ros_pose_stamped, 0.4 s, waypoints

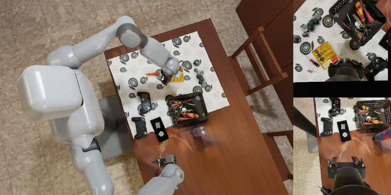R 342 -384 121, 3 20 -98, 99 -15 0, 70. L 522 67 55, 1 -12 -99, -76 -65 8, 15. Camera 258 -273 1454, 7 21 -98, 95 -33 0
right_pose: {position: {x: 0.3422, y: -0.3841, z: 0.1210}, orientation: {x: -0.755, y: -0.648, z: -0.077, w: 0.066}}
right_gripper: {position: 0.0701}
left_pose: {position: {x: 0.5215, y: 0.0672, z: 0.0555}, orientation: {x: 0.907, y: -0.416, z: 0.030, w: 0.055}}
left_gripper: {position: 0.0145}

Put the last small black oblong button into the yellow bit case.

right_pose: {position: {x: 0.3424, y: -0.3841, z: 0.1210}, orientation: {x: -0.755, y: -0.648, z: -0.077, w: 0.067}}
right_gripper: {position: 0.0705}
left_pose: {position: {x: 0.4073, y: 0.0039, z: 0.0491}, orientation: {x: 0.775, y: -0.625, z: -0.018, w: 0.097}}
left_gripper: {position: 0.0146}
